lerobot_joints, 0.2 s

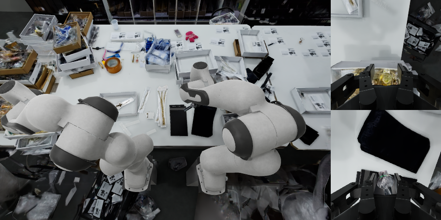R joints 12 -13 5 -152 -1 133 48, 370 -120 166, -9 -6 -99, -96 -25 11, 34. L joints 34 -9 32 -133 5 126 99, 197 680 255, 1 1 -100, -99 -14 -2, 45. Camera -164 43 1113, 45 2 -89, 3 -100 -1
{"right_j1.pos": 12.4, "right_j2.pos": -12.8, "right_j3.pos": 4.9, "right_j4.pos": -151.5, "right_j5.pos": -0.6, "right_j6.pos": 132.7, "right_j7.pos": 47.9, "right_grip.pos": 40, "left_j1.pos": 34.2, "left_j2.pos": -9.2, "left_j3.pos": 31.6, "left_j4.pos": -133.0, "left_j5.pos": 5.5, "left_j6.pos": 125.8, "left_j7.pos": 99.1, "left_grip.pos": 53}

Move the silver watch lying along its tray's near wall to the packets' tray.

{"right_j1.pos": 16.8, "right_j2.pos": -5.5, "right_j3.pos": 10.0, "right_j4.pos": -145.0, "right_j5.pos": 2.5, "right_j6.pos": 135.8, "right_j7.pos": 55.0, "right_grip.pos": 0, "left_j1.pos": 34.6, "left_j2.pos": -1.7, "left_j3.pos": 34.3, "left_j4.pos": -126.3, "left_j5.pos": 1.2, "left_j6.pos": 124.9, "left_j7.pos": 109.7, "left_grip.pos": 53}
